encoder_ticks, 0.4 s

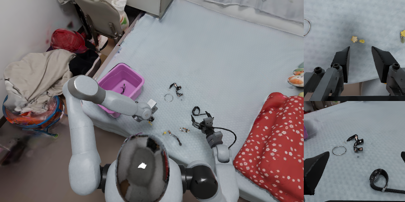R joints -105 60 53 117 31 -6 -21, 408 -334 222, 91 27 -31, 28 -96 0, 98. L joints -45 -80 106 -108 -141 16 -35, 397 -22 144, 21 -16 -97, -65 -76 -1, 34. Camera -29 -13 1337, 42 -2 -91, 1 -100 2
850,2729,2652,3379,2397,1977,1809,98,1532,1137,3249,818,445,2226,1655,34

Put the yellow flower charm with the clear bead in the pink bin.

850,2729,2652,3379,2397,1977,1809,98,1656,1096,3180,847,460,2202,1550,34
